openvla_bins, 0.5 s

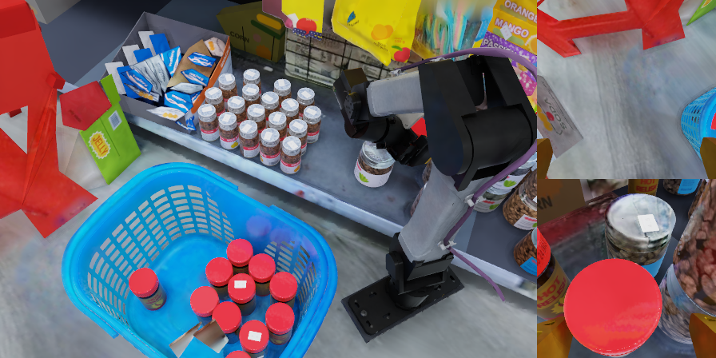R 304 -86 845, 79 7 61, 39 72 -58, 70. L -472 64 457, -21 13 97, 91 -34 25, 93. Camera 735, 0 -57 -82

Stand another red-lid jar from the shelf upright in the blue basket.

128 128 128 127 129 127 192 128 128 128 128 128 128 255
